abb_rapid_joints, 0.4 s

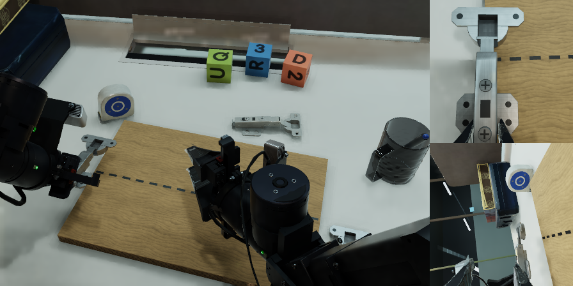R joints 38 106 43 56 -5 93, 384 15 127, 72 67 -14, -17 -3 -99, 32. L joints -15 87 55 -24 -2 -4, 370 207 78, 51 -12 -85, -18 -98 3, 16. Camera -29 -67 613, 68 9 -73, 13 -99 0
T_ROB_R: MoveAbsJ [38.0,105.9,43.0,55.9,-4.9,92.8], vmax, fine, tool0;
T_ROB_R: g_MoveTo 31.7;
T_ROB_L: MoveAbsJ [-15.3,86.9,55.0,-23.8,-1.7,-4.1], vmax, fine, tool0;
T_ROB_L: g_MoveTo 15.9;

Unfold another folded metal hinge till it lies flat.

T_ROB_R: MoveAbsJ [38.0,105.9,42.9,55.9,-5.1,92.5], vmax, fine, tool0;
T_ROB_R: g_MoveTo 31.6;
T_ROB_L: MoveAbsJ [-14.4,91.8,45.7,-7.0,-13.0,-16.8], vmax, fine, tool0;
T_ROB_L: g_MoveTo 0.0;
